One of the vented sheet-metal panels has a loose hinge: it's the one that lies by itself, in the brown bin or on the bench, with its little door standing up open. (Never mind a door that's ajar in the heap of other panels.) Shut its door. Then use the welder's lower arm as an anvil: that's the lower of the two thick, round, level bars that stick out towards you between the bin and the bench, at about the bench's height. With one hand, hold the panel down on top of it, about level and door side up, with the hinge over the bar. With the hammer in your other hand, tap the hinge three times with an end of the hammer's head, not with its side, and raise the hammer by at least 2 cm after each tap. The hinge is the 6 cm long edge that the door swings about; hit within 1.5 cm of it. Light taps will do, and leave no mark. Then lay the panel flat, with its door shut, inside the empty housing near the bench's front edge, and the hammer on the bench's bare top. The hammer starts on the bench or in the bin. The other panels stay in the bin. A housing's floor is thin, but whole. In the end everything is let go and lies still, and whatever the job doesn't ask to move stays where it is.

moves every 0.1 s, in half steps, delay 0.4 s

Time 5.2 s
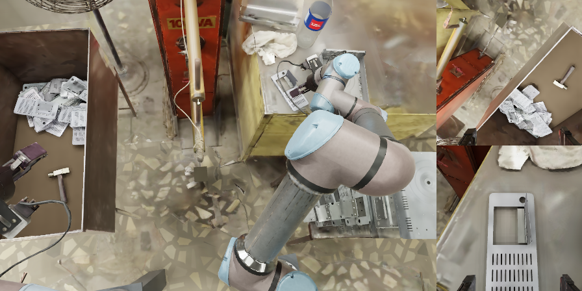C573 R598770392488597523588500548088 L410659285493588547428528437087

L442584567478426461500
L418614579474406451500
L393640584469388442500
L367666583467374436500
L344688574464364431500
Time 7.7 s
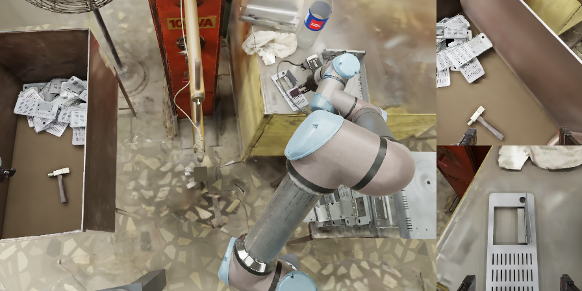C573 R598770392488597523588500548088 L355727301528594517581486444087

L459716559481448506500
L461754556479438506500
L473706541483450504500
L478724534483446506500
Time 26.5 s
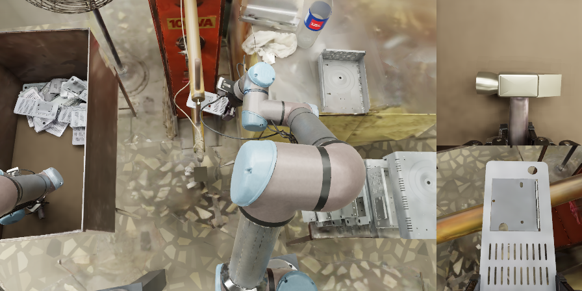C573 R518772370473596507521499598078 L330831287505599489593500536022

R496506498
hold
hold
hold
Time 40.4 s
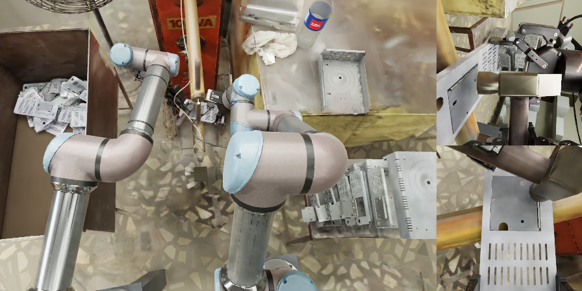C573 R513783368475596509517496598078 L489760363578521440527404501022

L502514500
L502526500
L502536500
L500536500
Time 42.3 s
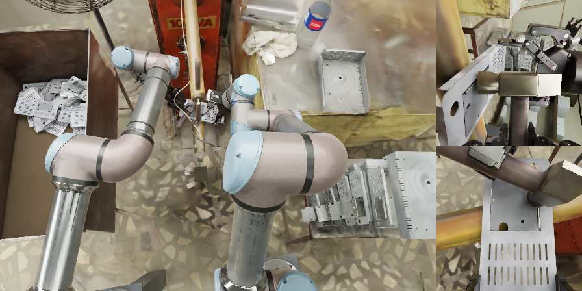C573 R513783368475596509517496598078 L489763363578521440527404501022

L502462500
L502472500
L502482500
L502490500
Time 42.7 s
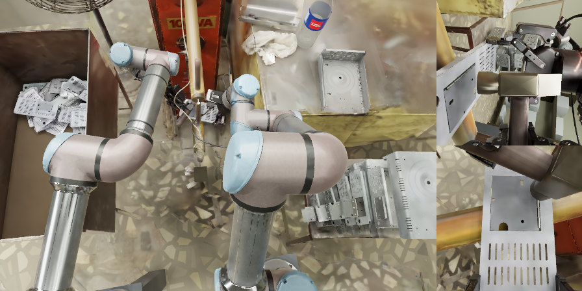C573 R513783368475596509517496598078 L489758363578521440527404501022

L502494500
L502496502
hold
hold
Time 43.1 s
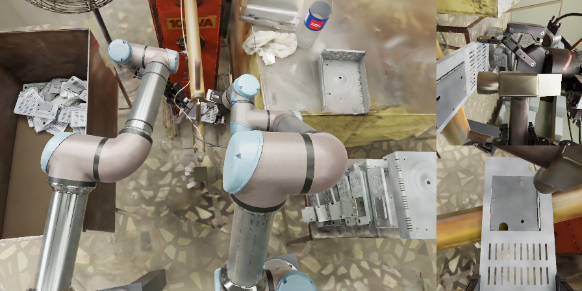C573 R513783368475596509517496598078 L489755363578521440527404501022

hold
hold
L500504498
L498506498
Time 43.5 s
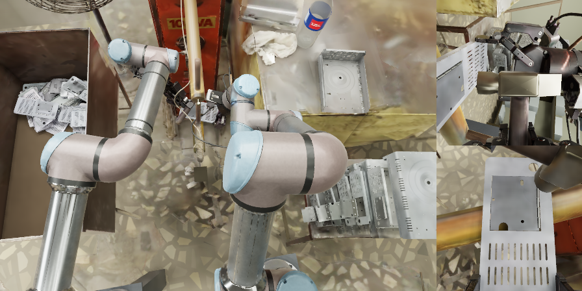C573 R513783368475596509517496598078 L489755363578521440526404501022

L498504498
L498504498
hold
hold
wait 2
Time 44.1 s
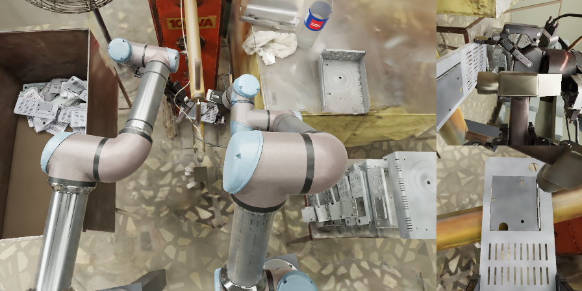C573 R513783368475596509517496598078 L489755363578521440526404501022

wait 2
R500498500498500496490
R500496498497500492490
R500496498495500487490
R500496498493500487490
R500498500495500489490
R500498500497500494490
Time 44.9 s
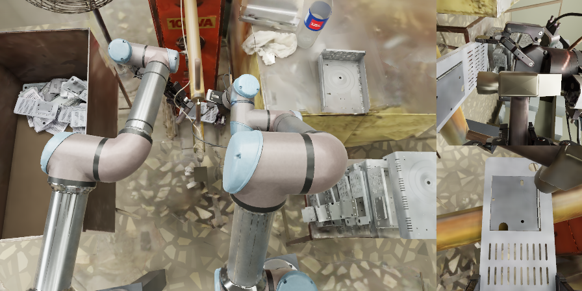C573 R513783368475597508517496598078 L489755363578521440526404501022

hold
hold
hold
hold
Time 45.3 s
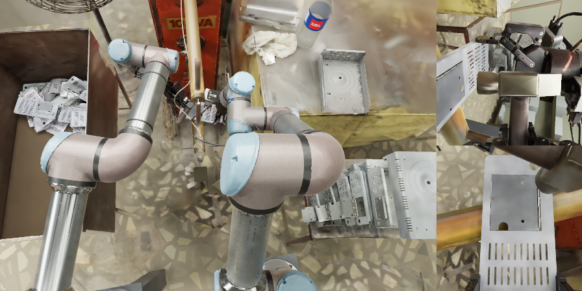C573 R514782368480598506517497599078 L489755363578521440526404501022

hold
L500512500
L500524500
L500534500
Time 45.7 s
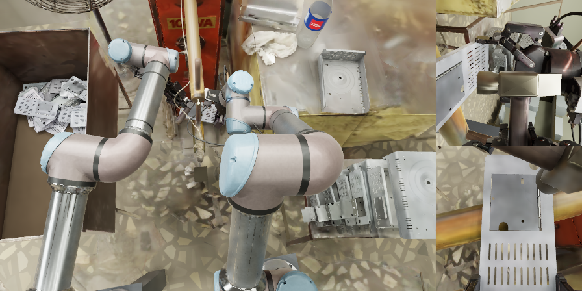C573 R513782368481598506517497599078 L489755363578521440526404501022

L500544500
L500548500
L500540500
L500542498
L500544498
L500540498
L500534498
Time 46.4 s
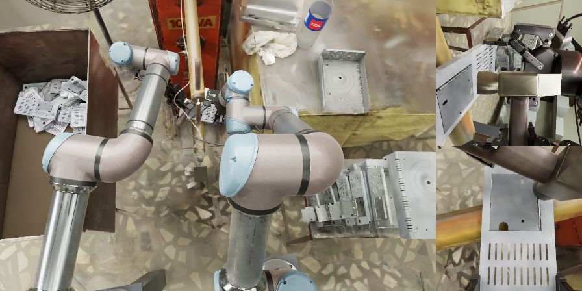C573 R513782368481598506517497599078 L489760363578521440526404501022

L500526500
L500516500
L500512500
L500500498
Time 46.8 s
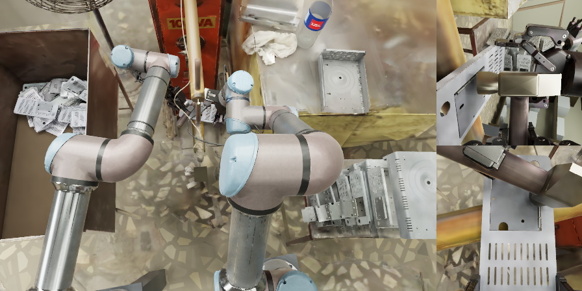C573 R513782368481598506517497599078 L489764363578521440526404501022

L500488498
L500480498
L500468498
L500458498
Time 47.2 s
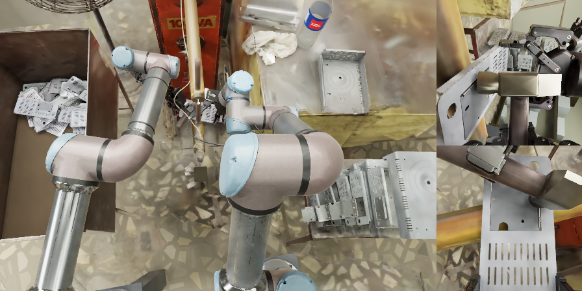C573 R513782368481598506517497599078 L489765363578521440526404501022

L500462500
L500462500
L500460500
L500466500
L500486500
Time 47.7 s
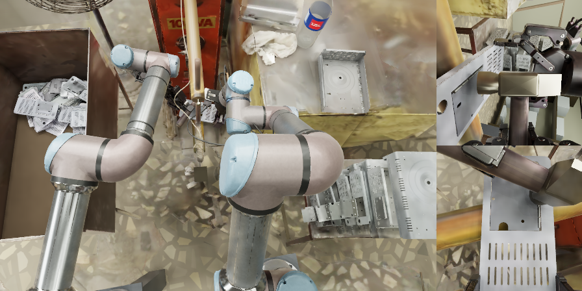C573 R513782368481598506517497599078 L489761363578521440526404501022

L500506500
L500514500
L500526500
L500538498
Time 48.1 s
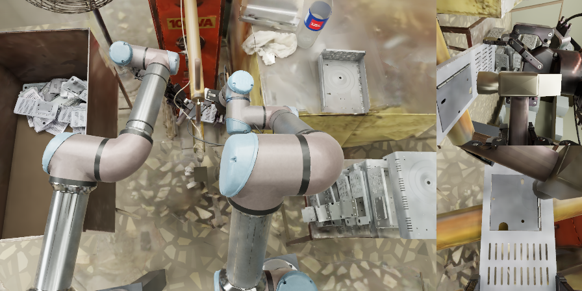C573 R513782368481598506517497599078 L489757363578521440526404501022

L500536498
L500540498
L500544498
L500544498
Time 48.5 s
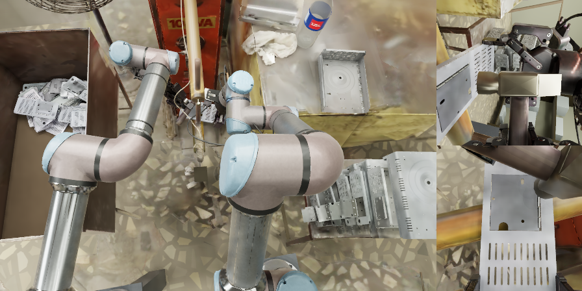C573 R514782368481598506517497599078 L489759363578521441526404501022

L500536498
L500526500
L500518500
L500516500
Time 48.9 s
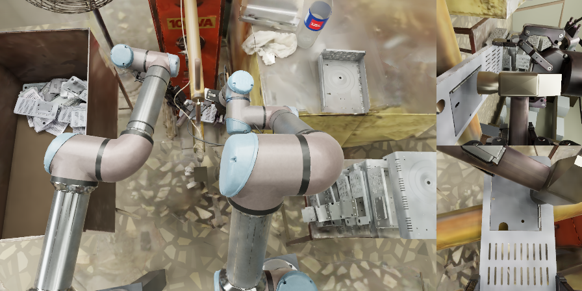C573 R513782368481598506517497599078 L489763363578521441526404501022

L500502498
L500490498
L500478498
L500466498
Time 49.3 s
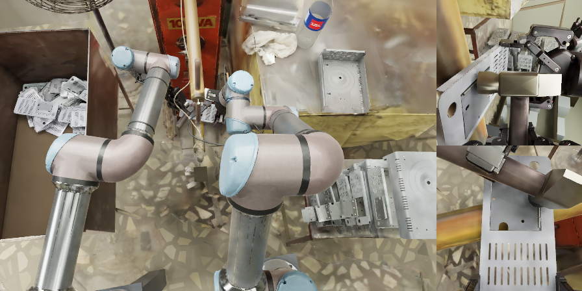C573 R514782368481598506517497599078 L489765363578521440526404501022

L500456498
L500460500
L500460498
L500458498
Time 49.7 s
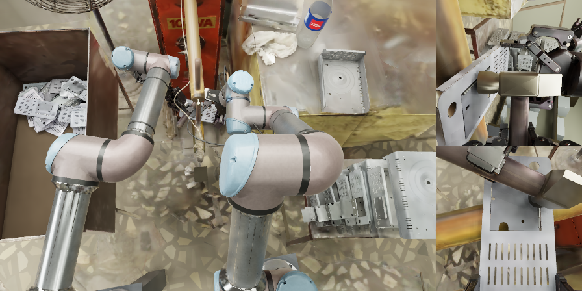C573 R513782368481598506517497599078 L489764363578521440526404501022

L500466498
L500486498
L500508500
L500516500
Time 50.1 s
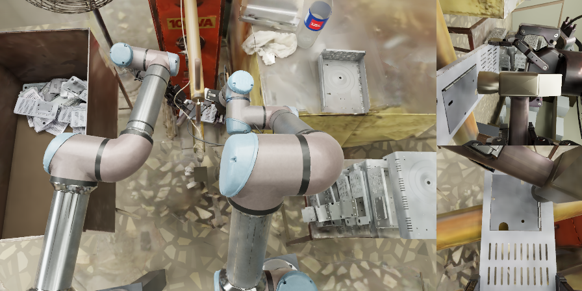C573 R513782368481598506517497599078 L489760363578521440526404501022

L500528500
L500540498
L500536498
L500540498
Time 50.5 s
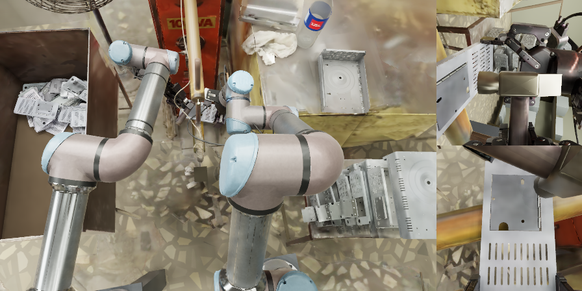C573 R513782368481598506517497599078 L489757363578521441526404501022

L500542498
L500546498
L500536500
L500528500
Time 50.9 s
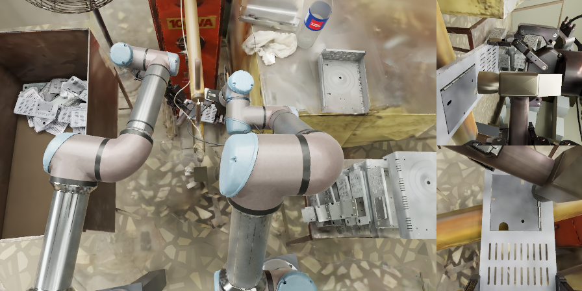C573 R513782368481598506517497599078 L489761363578521441526404501022

L500520500
L500516498
L500516498
L500502498
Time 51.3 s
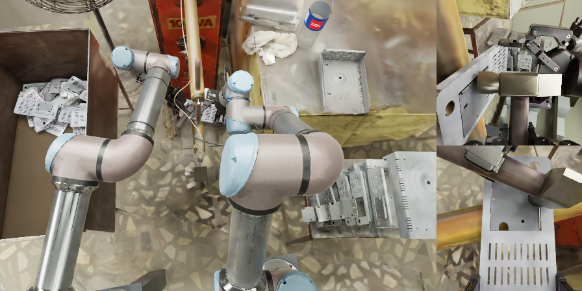C573 R513782368481598506517497599078 L489765363578521440526404501022

L500490498
L500478498
L500476498
L500466498
L500460500
L500466498
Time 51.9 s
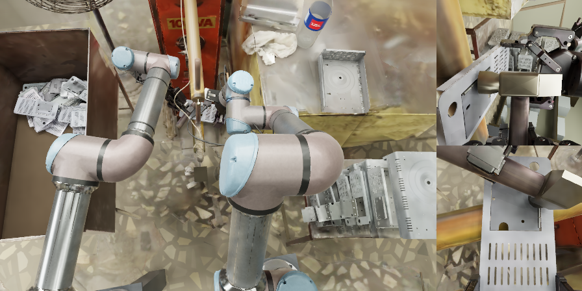C573 R513782368481598506517497599078 L489765363578521441526404501022

L500462498
L500460498
L500466498
L500474500
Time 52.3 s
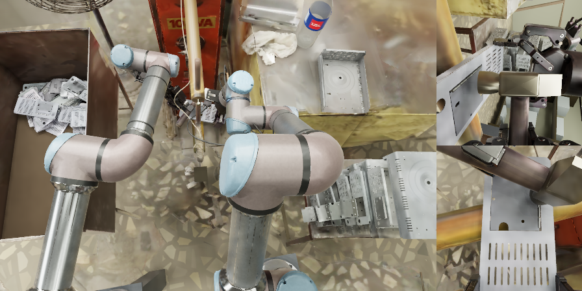C573 R513782368481598506517497599078 L489761363578521440526404501022

L500484500
L500492500
L500494500
L500496500
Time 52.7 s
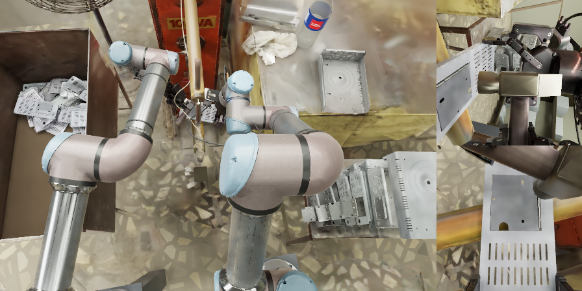C573 R513782368481598506517497599078 L489757363578521441526404501022

hold
hold
hold
hold
